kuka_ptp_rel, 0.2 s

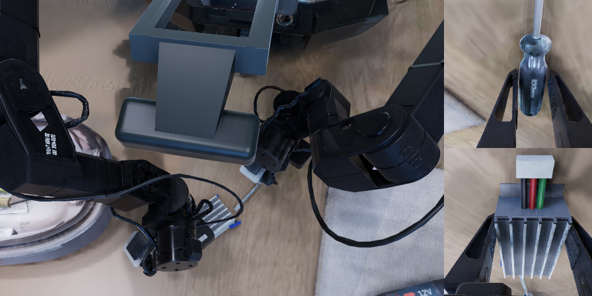R joints 40 120 -89 -8 -34 58, 271 -59 24, -5 5 -100, -69 -72 0, 57. L joints -42 134 -49 -57 39 14, 92 92 26, -5 3 -100, -55 -83 0, 24. Camera 518 42 758, -51 -8 -86, -16 99 0

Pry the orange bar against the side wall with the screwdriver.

R: GRIP(16.2)
L: PTP_REL {A1 -0.25, A2 -0.38, A3 -2.04, A4 2.60, A5 0.22, A6 -0.15}
L: GRIP(0.0)
